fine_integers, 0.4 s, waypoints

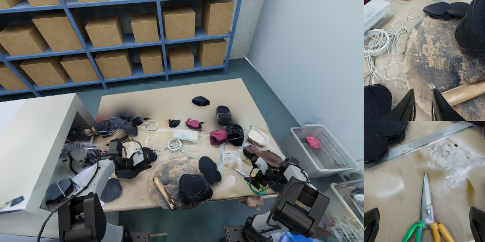R 264 -363 78, 48 53 -70, 73 -69 -2, 98. L 314 179 142, 22 -76 -61, -96 -28 -1, 20. Camera -42 3 895, 65 -1 -76, -5 -100 -3
26397,-36285,7754,-24246,-10322,-10000,9777,31449,17878,14179,19401,-14643,9535,2006

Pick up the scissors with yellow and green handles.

25965,-36862,7154,-24425,-10439,-10107,9820,31474,17832,14223,19453,-14625,9474,1990
